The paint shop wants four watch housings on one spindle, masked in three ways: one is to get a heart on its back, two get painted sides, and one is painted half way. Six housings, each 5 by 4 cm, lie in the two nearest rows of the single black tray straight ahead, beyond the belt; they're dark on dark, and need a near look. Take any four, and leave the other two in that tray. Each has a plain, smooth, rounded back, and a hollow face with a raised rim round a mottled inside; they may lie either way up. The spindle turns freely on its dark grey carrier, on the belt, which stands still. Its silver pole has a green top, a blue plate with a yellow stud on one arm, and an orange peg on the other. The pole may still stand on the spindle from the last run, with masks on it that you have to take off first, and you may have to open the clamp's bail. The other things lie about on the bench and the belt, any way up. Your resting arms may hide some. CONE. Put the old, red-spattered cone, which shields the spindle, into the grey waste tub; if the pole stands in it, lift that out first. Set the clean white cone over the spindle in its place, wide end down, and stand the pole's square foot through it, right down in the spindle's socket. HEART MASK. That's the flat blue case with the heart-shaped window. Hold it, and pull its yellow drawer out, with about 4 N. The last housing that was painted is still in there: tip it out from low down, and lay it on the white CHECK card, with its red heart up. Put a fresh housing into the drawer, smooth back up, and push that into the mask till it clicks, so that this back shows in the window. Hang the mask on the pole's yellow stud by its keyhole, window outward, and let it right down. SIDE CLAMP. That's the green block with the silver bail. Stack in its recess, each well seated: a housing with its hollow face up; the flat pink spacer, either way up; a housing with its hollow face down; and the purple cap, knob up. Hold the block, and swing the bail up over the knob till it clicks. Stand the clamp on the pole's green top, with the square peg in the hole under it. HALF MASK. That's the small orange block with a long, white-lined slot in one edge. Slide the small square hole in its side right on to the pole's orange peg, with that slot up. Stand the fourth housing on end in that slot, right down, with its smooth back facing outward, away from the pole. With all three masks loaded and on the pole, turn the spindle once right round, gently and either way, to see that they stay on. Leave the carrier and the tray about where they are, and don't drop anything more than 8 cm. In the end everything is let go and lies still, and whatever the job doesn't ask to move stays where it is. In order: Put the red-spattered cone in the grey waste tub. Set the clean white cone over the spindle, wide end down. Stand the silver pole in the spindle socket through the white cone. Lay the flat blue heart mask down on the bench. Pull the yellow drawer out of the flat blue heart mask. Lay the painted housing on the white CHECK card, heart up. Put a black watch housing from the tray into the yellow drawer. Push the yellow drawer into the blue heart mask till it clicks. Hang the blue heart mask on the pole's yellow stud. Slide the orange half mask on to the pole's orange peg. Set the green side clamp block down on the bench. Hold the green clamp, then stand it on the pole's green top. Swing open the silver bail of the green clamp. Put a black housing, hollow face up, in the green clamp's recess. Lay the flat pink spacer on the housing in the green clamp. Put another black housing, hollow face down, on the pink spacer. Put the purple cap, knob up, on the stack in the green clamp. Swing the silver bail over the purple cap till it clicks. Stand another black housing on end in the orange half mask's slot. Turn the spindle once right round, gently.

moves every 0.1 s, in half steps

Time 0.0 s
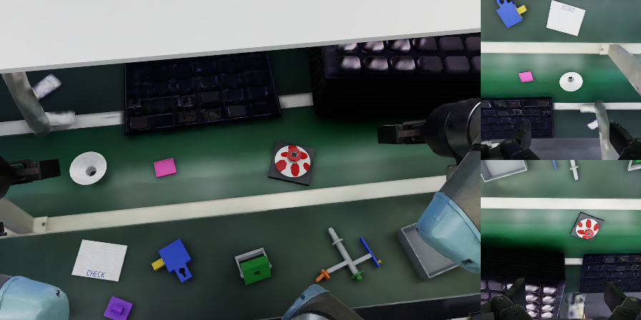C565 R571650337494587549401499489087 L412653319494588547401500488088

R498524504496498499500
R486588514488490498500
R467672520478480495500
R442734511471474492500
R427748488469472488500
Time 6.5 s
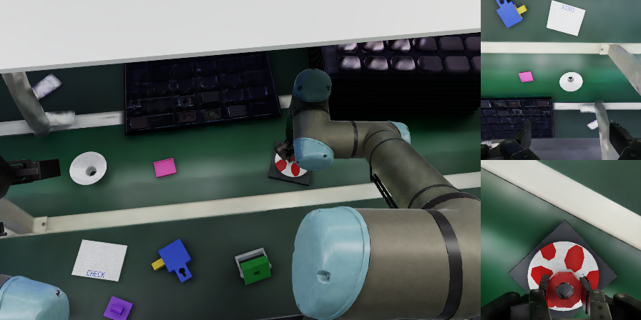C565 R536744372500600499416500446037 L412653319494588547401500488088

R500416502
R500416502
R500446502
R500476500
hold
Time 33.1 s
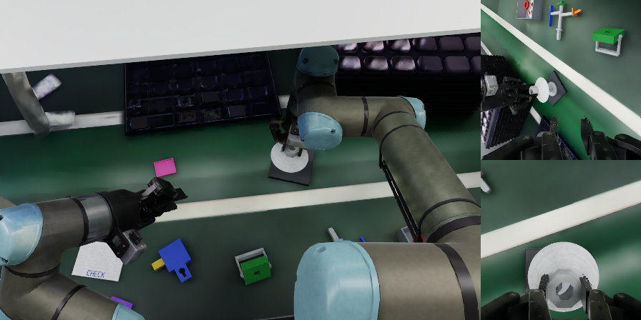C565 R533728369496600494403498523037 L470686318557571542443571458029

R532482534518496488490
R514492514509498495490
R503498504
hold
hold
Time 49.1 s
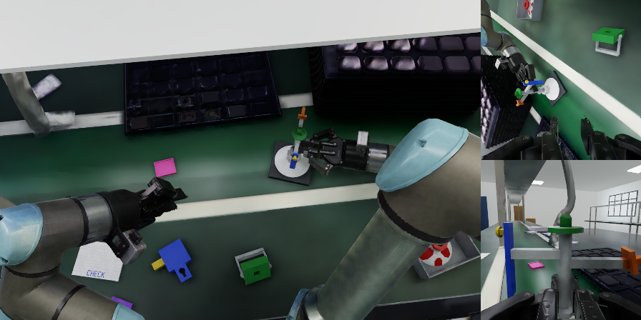C565 R535732373403510522522501598014 L470686318557571542443571458029

R500510500
R500510500
R500508498
R500508498
R500508498
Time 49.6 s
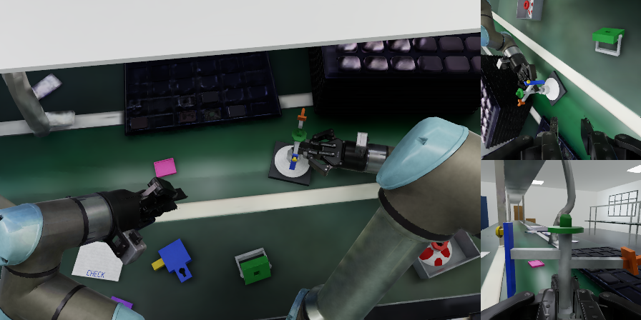C565 R535734373403510522522501598014 L470686318557571542443571458029

R500508500
R500508500
R500508500
R500508500
R500506498
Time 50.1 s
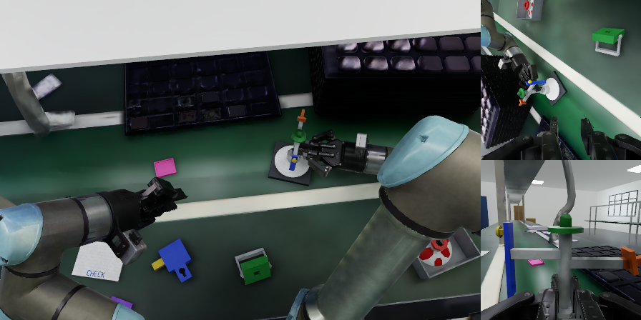C565 R535735373403510522522501598014 L470686318557571542443571458029

R500506498
R500506498
R500508500
R500506500
R500504500
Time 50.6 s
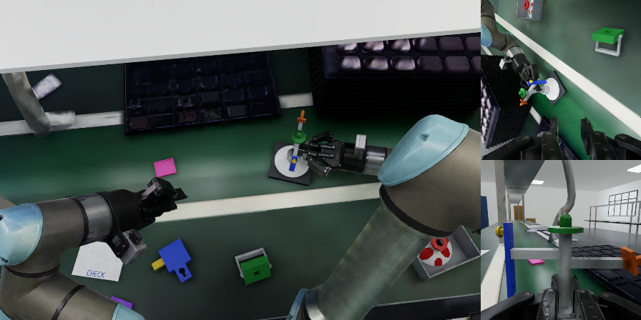C565 R535736373403510522522501598014 L470686318557571542443571458029

hold
hold
R500502500500500500518
R500500500500500500518
R500500500500500500518
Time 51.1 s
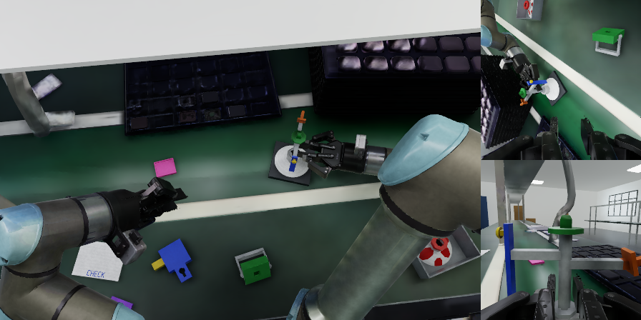C565 R535736373403510522522501598027 L470686318557571542443571458029

R500500500500500500510
R538474491
R577446482
R571450485
R531478494
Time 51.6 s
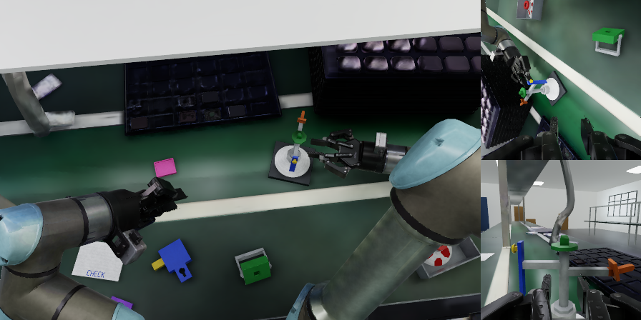C565 R544730370403510522522501598032 L470686318557571542443571458029

hold
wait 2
L504542501489500509500
L507648489466500532500
L497768459441504565500
L493710461457504553500
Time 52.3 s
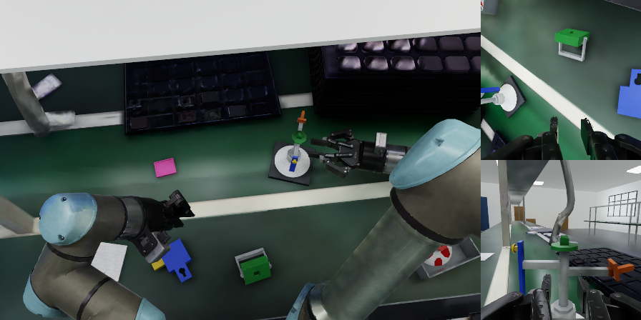C565 R545730370403510522522501598032 L470715315538589524429545446029

L466708437458510563500
L443686426463514568500
L434686419462516572500
L461578461485508534500
L489518489497502508500
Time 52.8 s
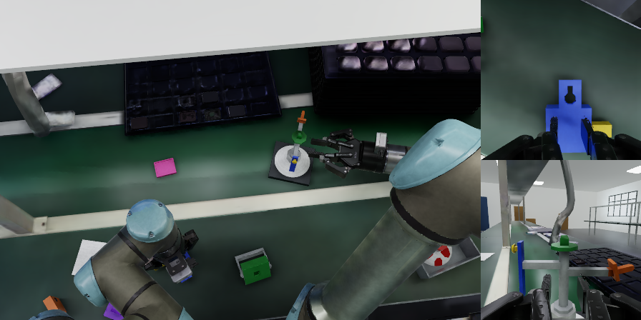C565 R545730370403510522522501598032 L460747302500600501415500447029

hold
hold
hold
L500500500500500500540
L500500500500500500540
L500508498500500500540
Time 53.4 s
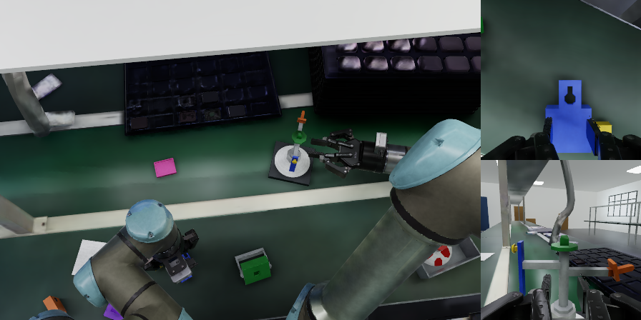C565 R545730370403510522522501598032 L460747302500600501415500447048

L503514494500500500537
L503520492500500500524
L503518494500500500512
L502518496
L502514498
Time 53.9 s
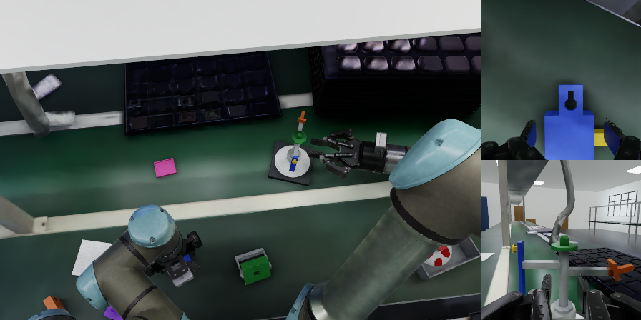C565 R545730370403510522522501598032 L461751301500600501415501447078

L500514498
L500512498
L498512498
L500510500
L500510500
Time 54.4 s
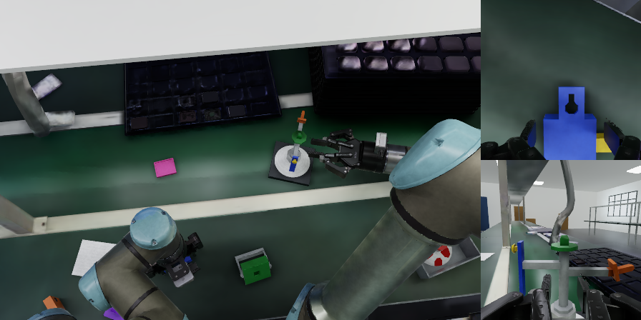C565 R545730370403510522522501598032 L461754301500600501415501447078

L500510500
L498510500
L498508500
L498506500
L500506500
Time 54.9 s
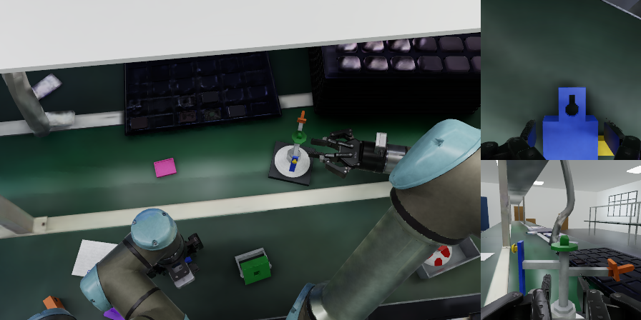C565 R545730370403510522522501598032 L461755301500600501415501447078

L500508500
L500508500
L498506498
L500506498
L500506498
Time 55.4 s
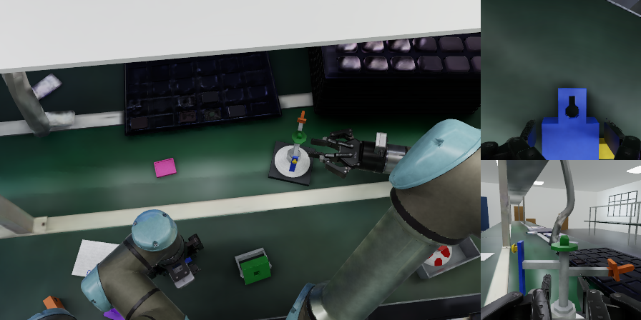C565 R545730370403510522522501598032 L461756301500600501415501447078

L500506500
L498506500
L498506500
L498504500
hold
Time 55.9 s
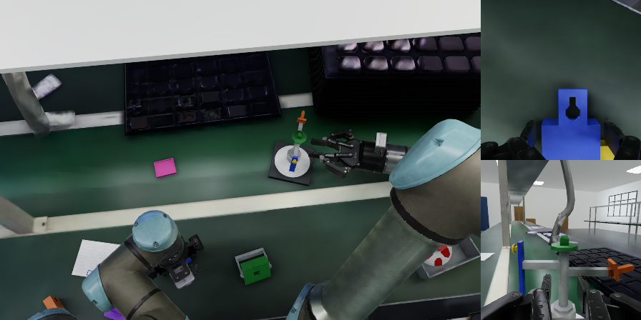C565 R545730370403510522522501598032 L461757301500600501415501447078

hold
hold
L500502500500500500476
L500500500500500500476
L500500500500500500476
L500500500500500500491
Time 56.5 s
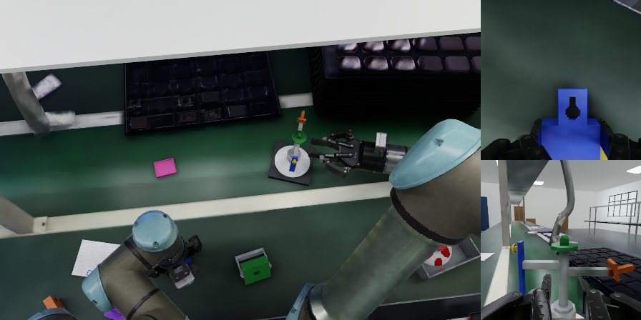C565 R545730370403510522522501598032 L461758301500600501415500447063

L500500500500500500491
L500498500500500500491
L500474500
L500450500
L504430502
L502432500
L502456502
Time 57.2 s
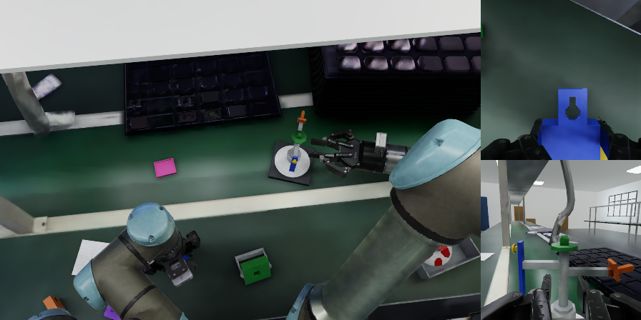C565 R545730370403510522522501598032 L461746301500600501415500447063

L502482500
hold
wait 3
L511496506500500498490
L542486522504496488490
L589468544507492477490
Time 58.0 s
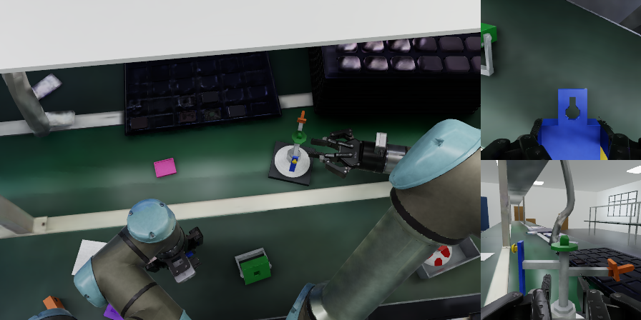C565 R545730370403510522522501598032 L466744303504600502416505446063

L635450564511488463490
L672432577510488453490
L695414582511490443490
L709398582510492439490
L712384574509494435490
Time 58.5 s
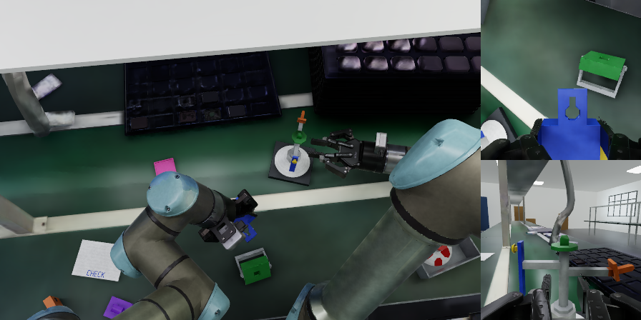C565 R545730370403510522522501598032 L507725320543589512430542442063

L706378563504498436490
L691376549504502438490
L669382534502506442490
L643394521501508448490
L612412509501508458490
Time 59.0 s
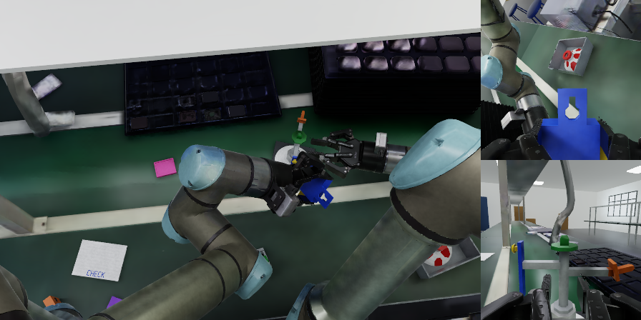C565 R545730370403510522522501598032 L546699330579560512455570444063

L580434502502508468490
L549460498501506480490
L520482501499502492490
L506496501
hold
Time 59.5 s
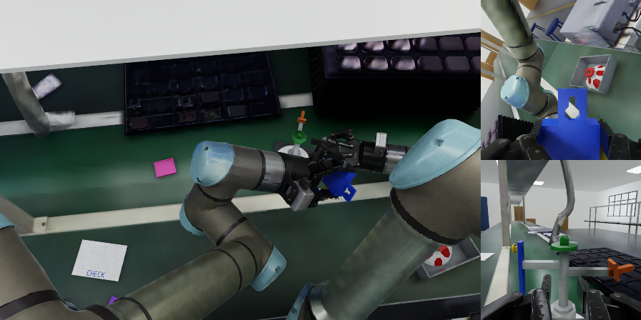C565 R545730370403510522522501598032 L555692330586550510462575446063

hold
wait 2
R501498494496498499500
R501492478490492503500
R506482456479484509500
R512468435472476516500
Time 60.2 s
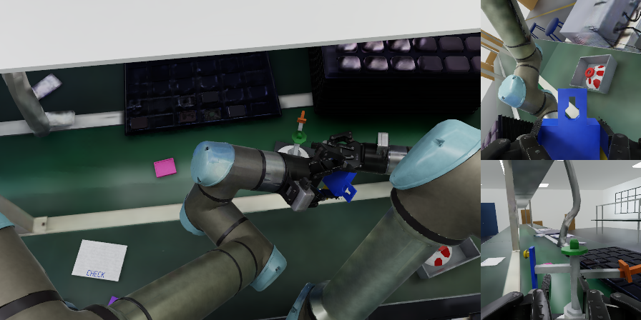C565 R545727365401509515515510598032 L555692330586550510462575446063

R521452418465470522500
R526430409462466525500
R536412406460464529500
R544398411464464532500
R551396422468468532500
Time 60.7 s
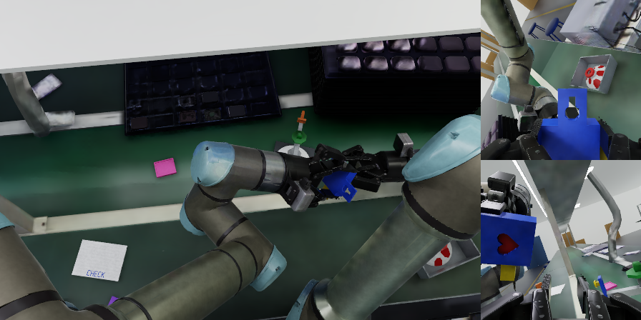C565 R552709345402487488484537591032 L555692330586550510462575446063

R551402436474472529500
R544420453481478526500
R532448472490486517500
R516476488495494507500
R506494497
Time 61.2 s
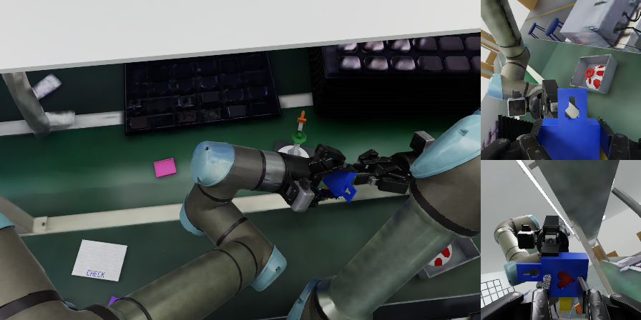C565 R559695336407472477466544583032 L555692330586550510462575446063

hold
hold
hold
R502500500500500500540
R500500500500500500540
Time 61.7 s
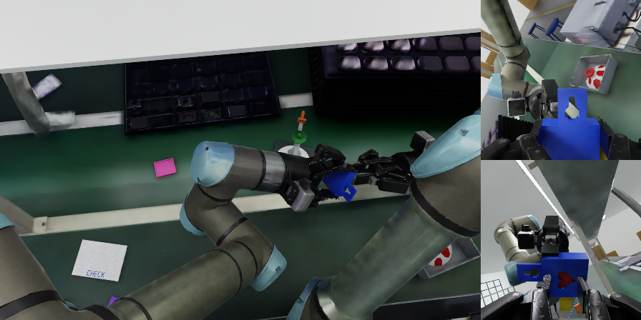C565 R559695336407472477466544583038 L555692330586550510462575446063

R494496501500500502540
R486492500500500502534
R484490502500500502522
R484492500500500502510
R484492500
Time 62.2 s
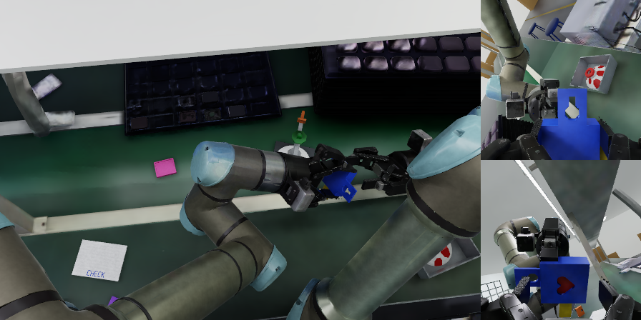C565 R557694337407471477466544583078 L555692330586550510462575446063

R484494498
R486494498
R488496496
R488496496
R488498496
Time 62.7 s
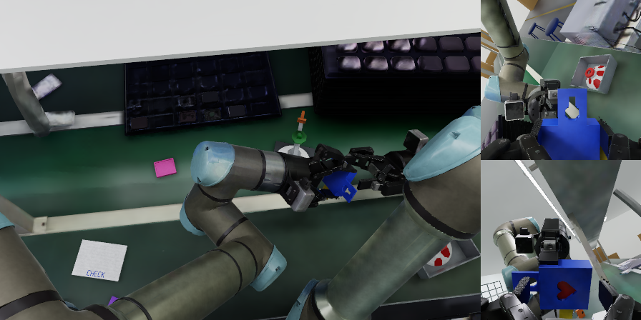C565 R554693336407470477466544583078 L555692330586550510462575446063

R488498498
R490498499
R490498499
R492498499
R492498499
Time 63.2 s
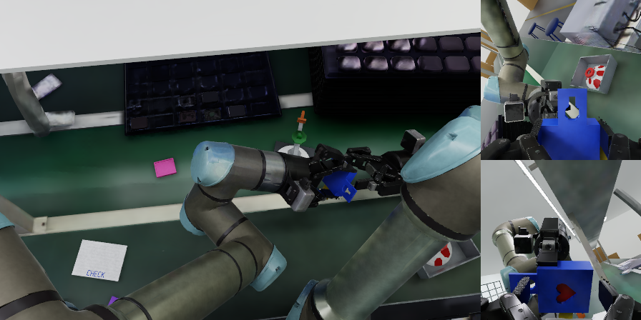C565 R553692336407470477466544583078 L555692330586550510462575446063

R492498499
R492498497
R492498497
R492498499
R492498499
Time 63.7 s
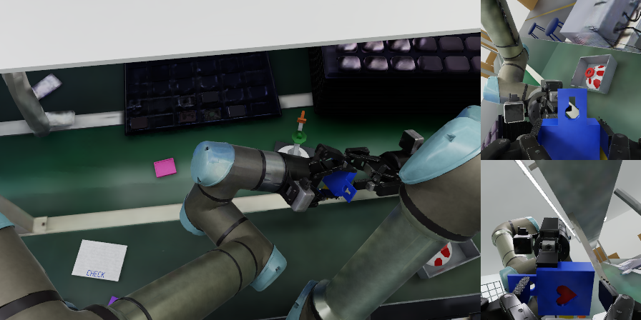C565 R551692336407470477466544583078 L555692330586550510462575446063

R492498499
R494498497
R492498499
R494498499
R494498499
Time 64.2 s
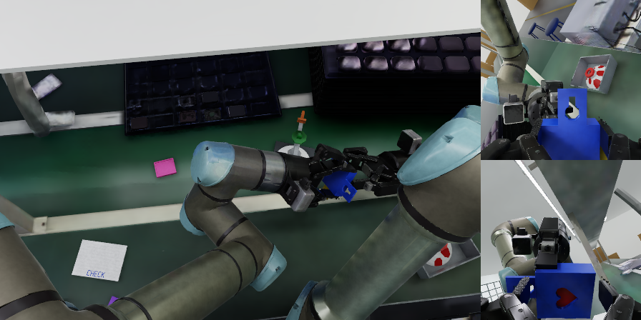C565 R550691335407470477466544583078 L555692330586550510462575446063

hold
hold
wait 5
R500500500500500500476
R500502500500500500476
R500502500500500500476
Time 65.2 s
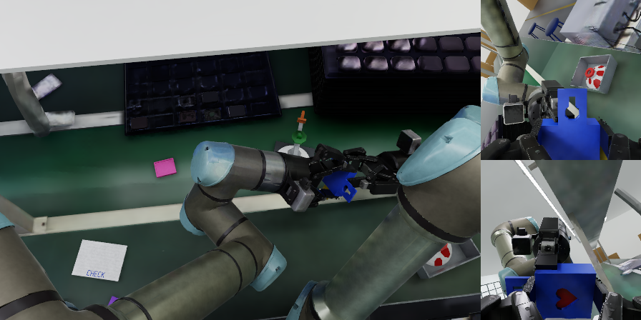C565 R550691335407470477466544583063 L555692330586550510462575446063

R500502500500500500490
R500502500500500500491
R500502500500500500491
R500502500500500500491
hold
L500500500500500500519
L500500500500500500519
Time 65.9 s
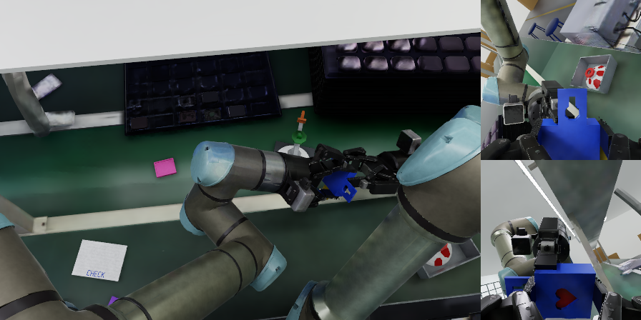C565 R550691335407470477466544583063 L555692330586550510462575446067

L500500500500500500519
L500500500500500500511
L472480496
L444460495
L448466493
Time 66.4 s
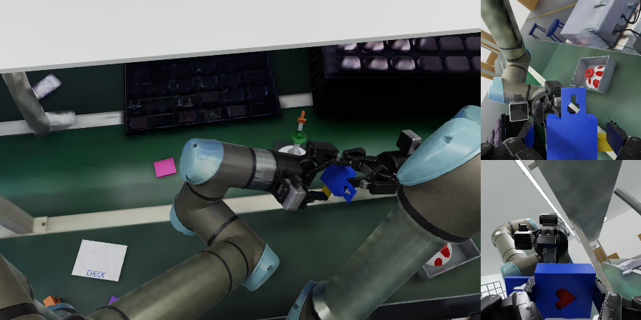C565 R550692335407470477466544583062 L549687329586550510462575446082

L478488497
hold
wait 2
R498502498504500501490
R493510491512500498490
R484522482527500493490
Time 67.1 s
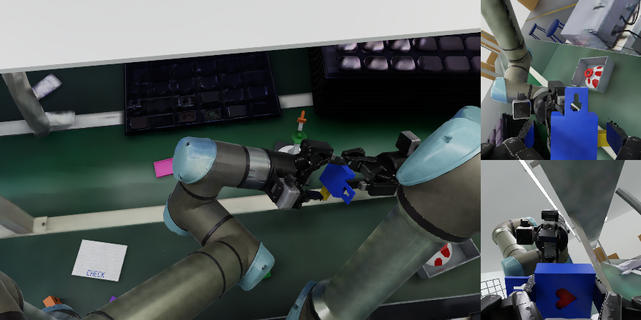C565 R549693334407472476466540585062 L548686329586550510462575446082

R475534473544498490490
R470546468558496489490
R468558464570492489490
R468566464580490488490
R470574466590484488490
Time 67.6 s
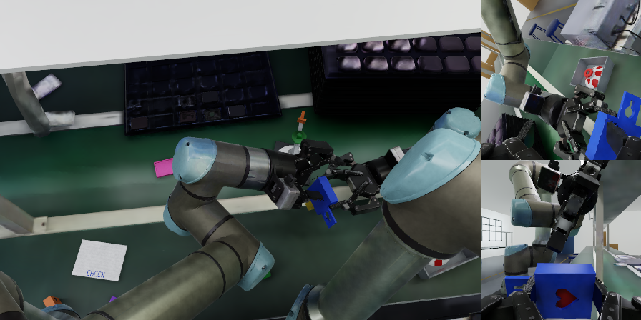C565 R543705327407496463463496593062 L548687329586550510462575446082

R474578470594480488490
R479582477598474489490
R486580484600470489490
R493578493602464491490
R498572502600460491490
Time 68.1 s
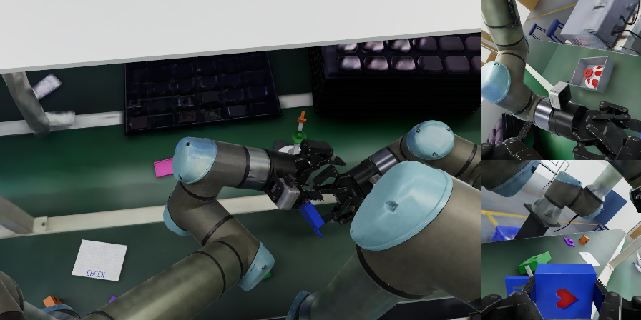C565 R539724323418537456443438554062 L548687329586550510462575446082

R502564512596456490490
R506554519590454490490
R507544525584454491490
R507534527576454490490
R508524529568458489490
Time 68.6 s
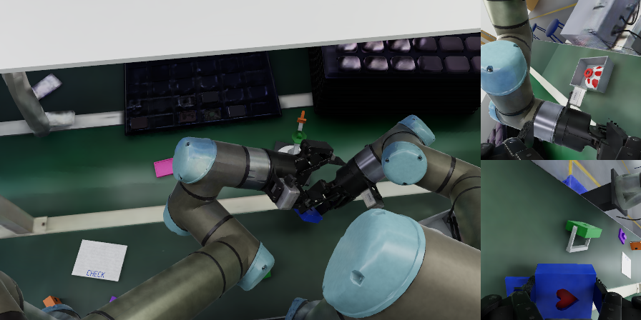C565 R540735328437570467431430483062 L548687329586550510462575446082

R509516527556462489490
R507510523545468492490
R504506517533476492490
R503502510521486495490
R501500506508494497490
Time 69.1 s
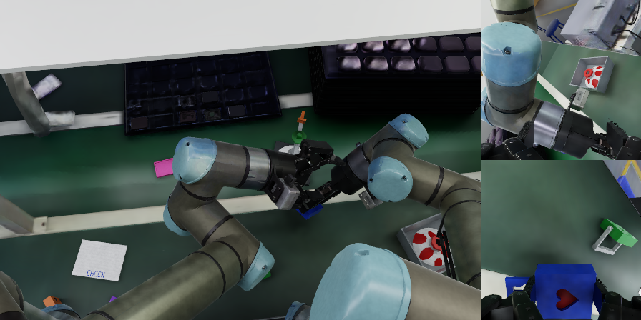C565 R541738332447582477434443450062 L548687329586550510462575446082

hold
hold
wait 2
R504502497504498499490
R510512487517488496490
R517526476531476492490
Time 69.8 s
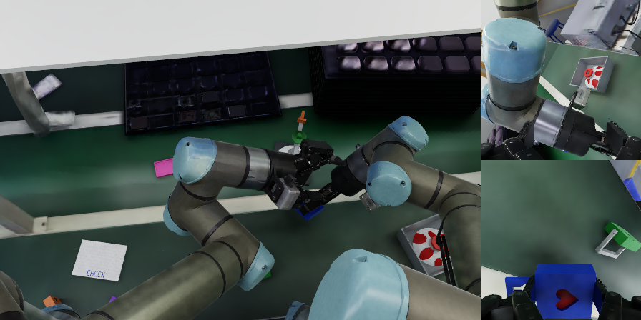C565 R542739331449584480436448443062 L548687329586550510462575446082

R523536465544464486490
R528542457551456480490
R528544453553452477490
R528542455550452474490
R526536459542458475490
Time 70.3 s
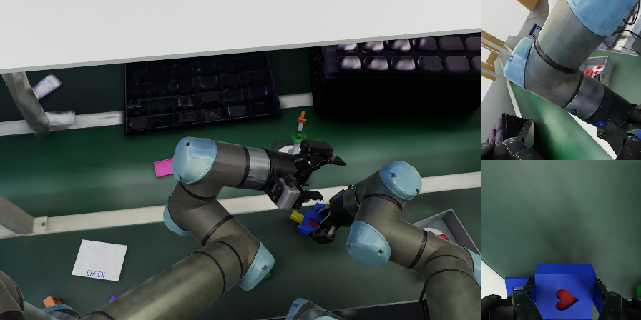C565 R548748322468595500457486411062 L548687329586550510462575446082

R521528466533466478490
R513518477520478484490
R505508491509490491490
hold
hold
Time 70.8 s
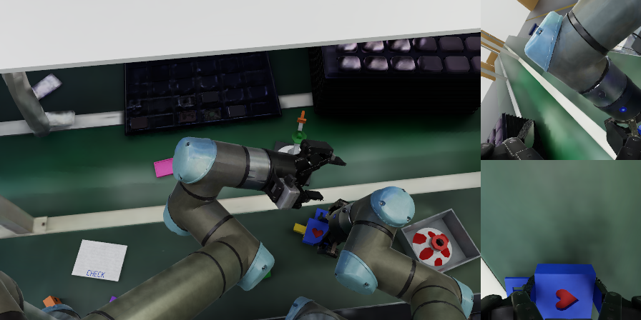C565 R550751318476597508468500405062 L548687329586550510462575446082

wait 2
R500504498
R500508500
R500510500
R500510500
R500510498
R500508500
